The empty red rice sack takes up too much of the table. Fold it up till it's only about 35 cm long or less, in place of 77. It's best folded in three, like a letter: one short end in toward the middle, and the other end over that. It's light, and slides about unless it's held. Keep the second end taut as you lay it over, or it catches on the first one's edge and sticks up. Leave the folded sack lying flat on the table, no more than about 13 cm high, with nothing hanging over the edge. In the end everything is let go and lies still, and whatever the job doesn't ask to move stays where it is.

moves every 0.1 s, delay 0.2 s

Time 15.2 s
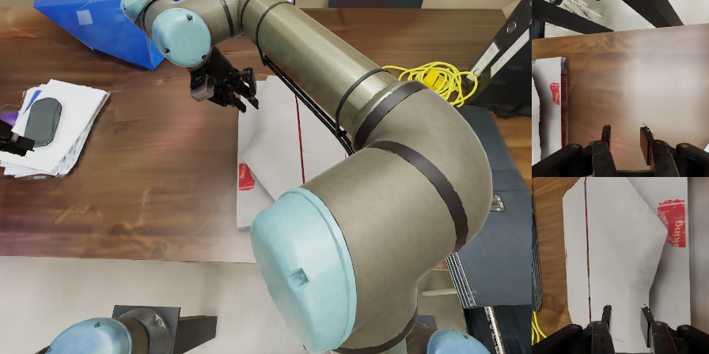C564 R488636369548588501412548503033 L370625332557582503418557496034

R530474483504494514500
R514489492502497507500
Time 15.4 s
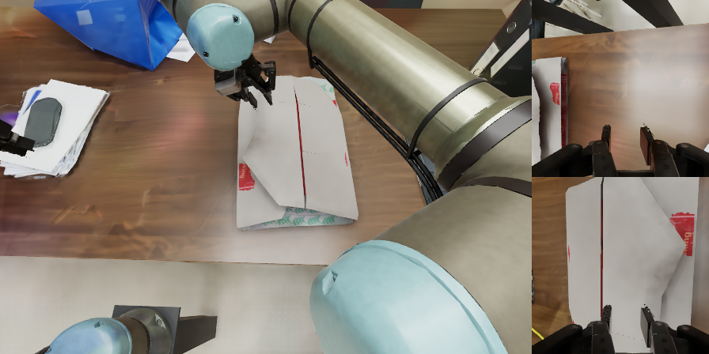C564 R496627364534594507406535498033 L370625332557582503418557496034

R507495497501499503500
hold
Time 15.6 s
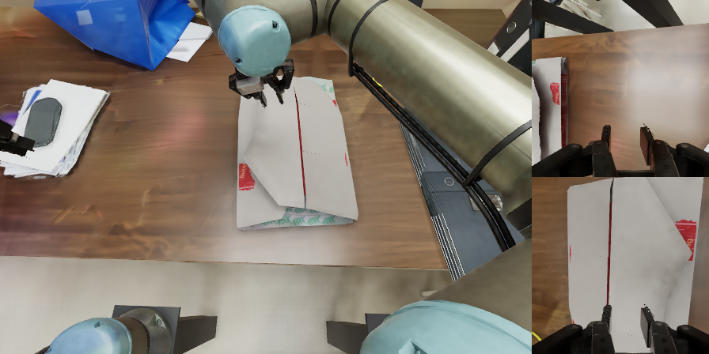C564 R501623361527596510404527495033 L370625332557582503418557496034

hold
hold
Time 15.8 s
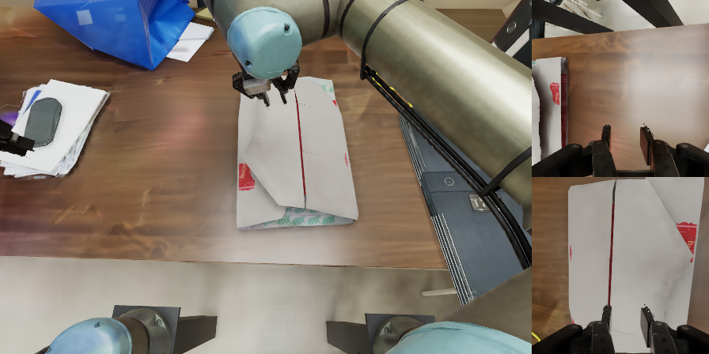C564 R502622360525596510404526495033 L370625332557582503418557496034

hold
hold
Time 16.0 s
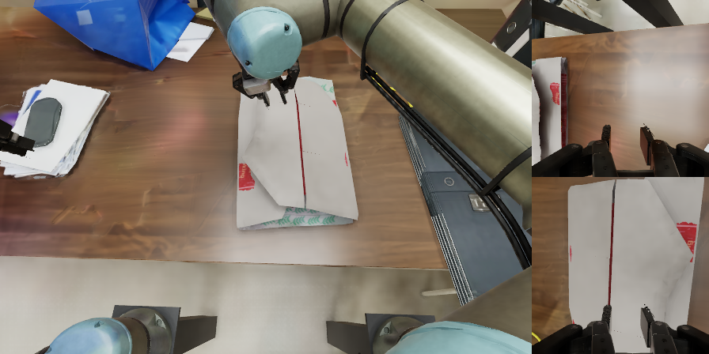C564 R502622360525596510404526495033 L370625332557582503418557496034

hold
hold
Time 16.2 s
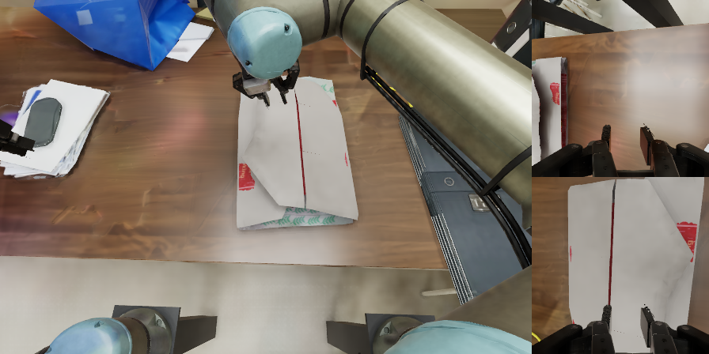C564 R502622360525596510404526495033 L370625332557582503418557496034

hold
hold
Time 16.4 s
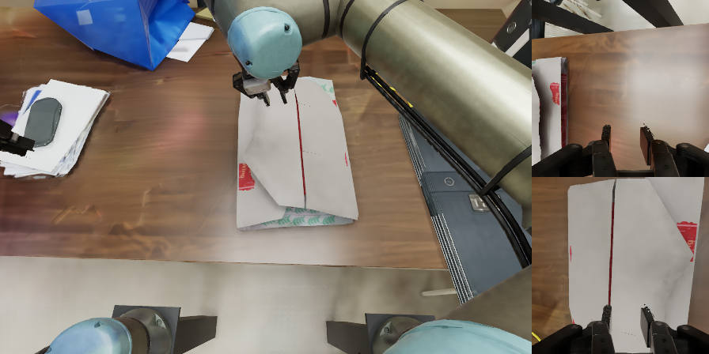C564 R502622361525596510404526495033 L370625332557582503418557496034

hold
hold
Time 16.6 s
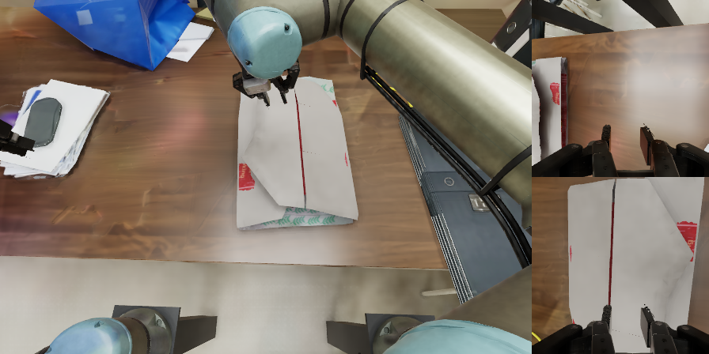C564 R502622361525596510404526495033 L370625332557582503418557496034

hold
hold
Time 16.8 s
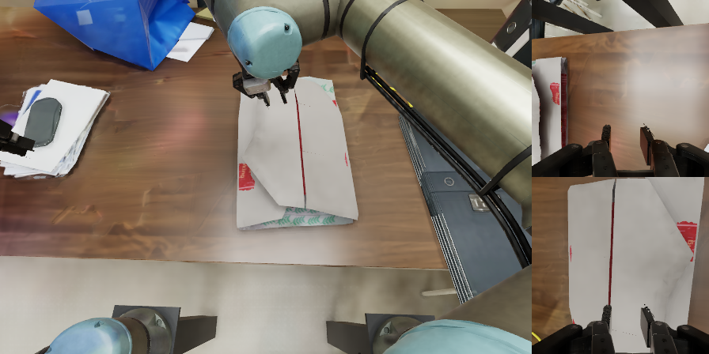C564 R502622361525596510404526495033 L370625332557582503418557496034

done
